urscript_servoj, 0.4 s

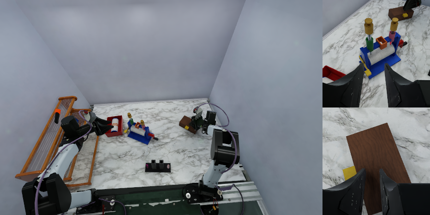R joints -16 102 55 8 -42 -27, 444 -326 69, 73 48 -48, 53 -85 -4, 24. L joints 11 77 53 10 71 14, 359 214 251, 49 -87 -8, -87 -50 0, 33. Camera -111 -68 879, 67 -4 -74, -8 -100 -2
servoj([-0.2874, 1.7740, 0.9680, 0.1385, -0.7294, -0.4639]) # right
rq_move(184) # right
servoj([0.1856, 1.3520, 0.9231, 0.1686, 1.2438, 0.2480]) # left
rq_move(155) # left

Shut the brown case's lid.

servoj([-0.2773, 1.7642, 0.9174, 0.1854, -0.6837, -0.4483]) # right
rq_move(182) # right
rq_move(153) # left
